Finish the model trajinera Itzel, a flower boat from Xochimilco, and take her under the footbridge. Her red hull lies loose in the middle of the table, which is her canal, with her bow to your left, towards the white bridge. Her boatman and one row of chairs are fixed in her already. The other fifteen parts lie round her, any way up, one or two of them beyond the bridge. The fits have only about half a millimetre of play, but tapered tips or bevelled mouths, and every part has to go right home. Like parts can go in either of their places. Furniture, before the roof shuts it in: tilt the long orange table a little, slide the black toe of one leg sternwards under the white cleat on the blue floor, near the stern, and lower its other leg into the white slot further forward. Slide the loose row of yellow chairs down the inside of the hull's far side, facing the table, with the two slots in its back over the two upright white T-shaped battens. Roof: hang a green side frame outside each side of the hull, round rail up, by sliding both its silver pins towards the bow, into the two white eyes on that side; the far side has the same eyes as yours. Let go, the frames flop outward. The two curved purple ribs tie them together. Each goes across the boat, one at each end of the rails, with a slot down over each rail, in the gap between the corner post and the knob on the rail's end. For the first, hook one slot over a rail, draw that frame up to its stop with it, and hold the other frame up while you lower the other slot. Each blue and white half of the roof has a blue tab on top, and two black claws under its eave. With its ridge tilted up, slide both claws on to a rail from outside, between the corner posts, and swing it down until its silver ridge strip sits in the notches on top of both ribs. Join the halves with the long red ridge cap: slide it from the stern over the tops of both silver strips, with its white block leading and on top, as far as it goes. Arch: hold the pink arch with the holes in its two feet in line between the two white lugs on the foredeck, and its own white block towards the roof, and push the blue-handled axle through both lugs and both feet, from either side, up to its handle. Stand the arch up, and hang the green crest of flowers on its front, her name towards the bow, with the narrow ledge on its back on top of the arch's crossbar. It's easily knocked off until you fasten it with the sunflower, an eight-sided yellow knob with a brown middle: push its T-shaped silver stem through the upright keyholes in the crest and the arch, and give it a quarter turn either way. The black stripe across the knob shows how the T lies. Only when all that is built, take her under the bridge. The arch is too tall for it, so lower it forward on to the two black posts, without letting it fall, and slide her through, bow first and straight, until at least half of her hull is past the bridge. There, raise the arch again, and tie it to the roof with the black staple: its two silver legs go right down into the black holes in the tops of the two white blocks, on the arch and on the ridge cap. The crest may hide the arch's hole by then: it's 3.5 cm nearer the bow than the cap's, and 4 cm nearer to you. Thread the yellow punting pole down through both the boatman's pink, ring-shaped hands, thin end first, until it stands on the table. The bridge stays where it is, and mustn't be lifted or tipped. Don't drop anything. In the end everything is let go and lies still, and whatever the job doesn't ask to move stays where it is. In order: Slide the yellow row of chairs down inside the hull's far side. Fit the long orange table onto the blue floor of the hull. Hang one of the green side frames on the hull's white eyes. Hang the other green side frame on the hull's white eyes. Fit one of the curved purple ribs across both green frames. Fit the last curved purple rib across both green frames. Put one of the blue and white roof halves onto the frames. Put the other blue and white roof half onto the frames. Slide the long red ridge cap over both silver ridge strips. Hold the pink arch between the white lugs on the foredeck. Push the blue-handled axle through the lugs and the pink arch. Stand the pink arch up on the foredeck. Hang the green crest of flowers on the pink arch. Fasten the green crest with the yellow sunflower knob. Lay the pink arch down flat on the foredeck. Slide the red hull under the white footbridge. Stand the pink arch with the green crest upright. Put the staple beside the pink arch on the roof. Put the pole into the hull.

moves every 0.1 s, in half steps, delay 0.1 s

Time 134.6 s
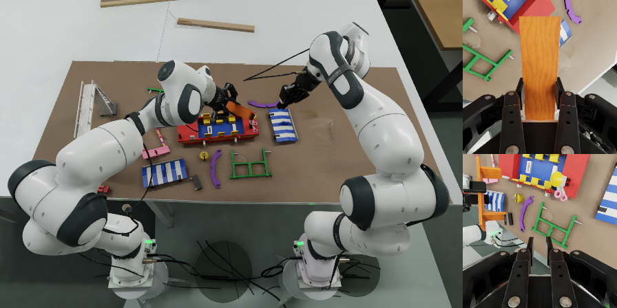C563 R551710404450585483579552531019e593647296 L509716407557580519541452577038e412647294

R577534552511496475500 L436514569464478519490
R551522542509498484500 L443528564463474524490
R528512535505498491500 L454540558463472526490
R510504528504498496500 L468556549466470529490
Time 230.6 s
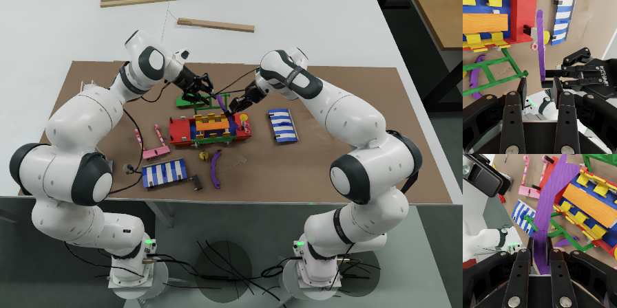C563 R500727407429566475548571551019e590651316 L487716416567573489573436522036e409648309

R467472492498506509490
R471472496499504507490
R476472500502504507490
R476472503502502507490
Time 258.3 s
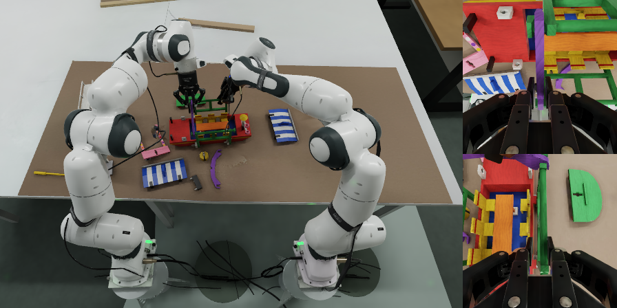C563 R492750442450587494489501599022e583667345 L464744423506586450599499511019e415669349

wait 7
L499484507
L498470517
R509486502 L497456524
R517470502 L496450529
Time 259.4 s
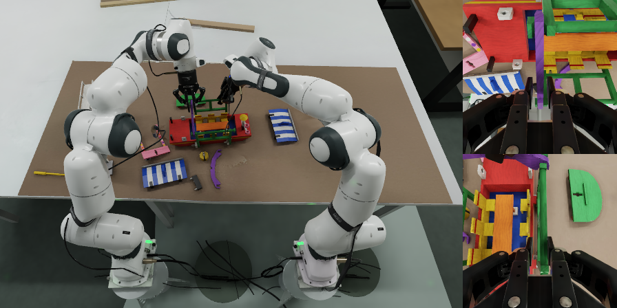C563 R492750442450587494489501599022e584667345 L464742424507586450599499511021e415669349

R526452504 L492446530
R530438502 L488444529500500503500
R510430506504490498500 L469448510510500504500
R488428508505482497500 L450450490519500506500
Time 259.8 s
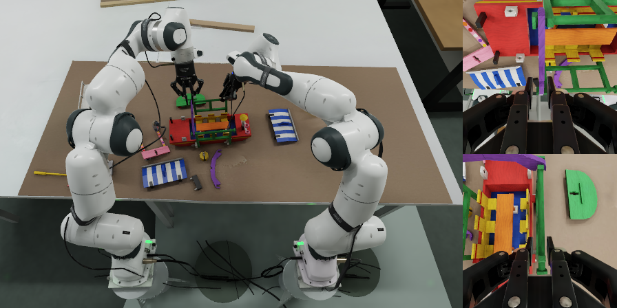C563 R495745443450586494489501599022e584666344 L463734427508587451599498511021e414670350

R471434512507476495500 L436454473523502507500
R458448511511470491500 L419454455527502508500
R446462513512466489500 L409456443532504509500
R436472515512464489500 L401460434533504511500
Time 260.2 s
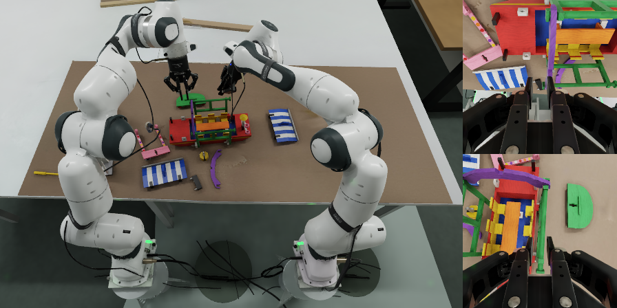C563 R492734442452587491479499598022e583666344 L457726426509591460599497513021e412663343

R449486519509472492500 L421478441526506510500
R456492504509472492500 L421482438528506511500
R464496489511470491500 L420484440528506511500
R464494474514466491500 L413480439532506512500
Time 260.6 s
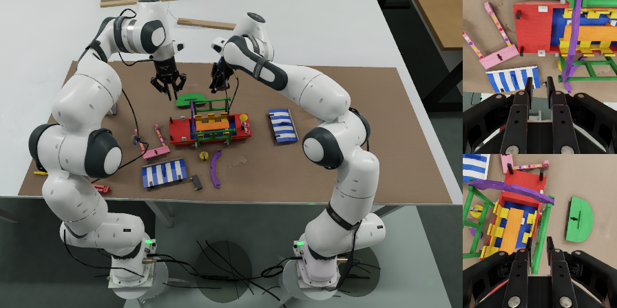C563 R484730440456589488466496594022e579670348 L447719420507596472599497514021e409653325

R472494480512474492500 L427484449525506511500
R475494465512470492507 L424480447526506510500
R478496449514466491507 L423478445529506510500
R484496443513466488507 L423480448529504510500
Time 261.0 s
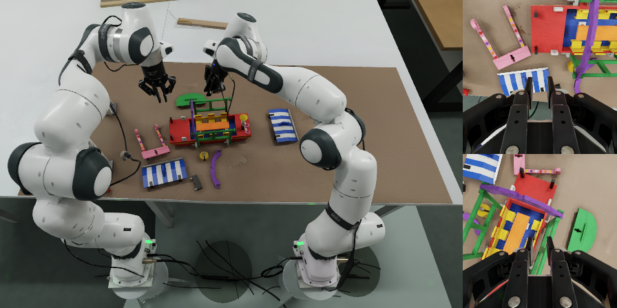C563 R479729435460590486454493588025e577670347 L439715414505598483599497513021e407648309

R487498427515464486500 L426482451528504511500
R492500415516462485500 L433484454525504511500
R497502412519462485500 L442490460522506511500
R504508408519462485505 L456498472515506510500
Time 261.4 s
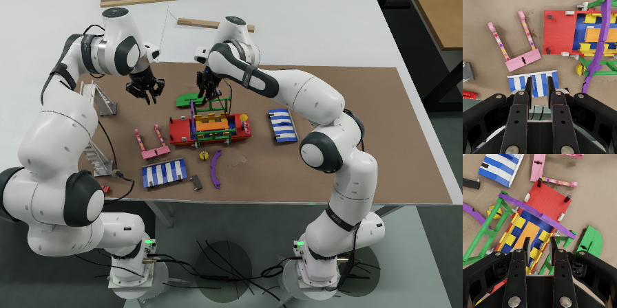C563 R474728424465592483439491579029e575668344 L431710408504600495599497514021e406647295

R508512406519460485505 L468506482510506509500
R512516414519464485505 L478510491506506508500
R515524417520462486500 L483512498503506508500
R515530417522460487500 L483510501503506508500
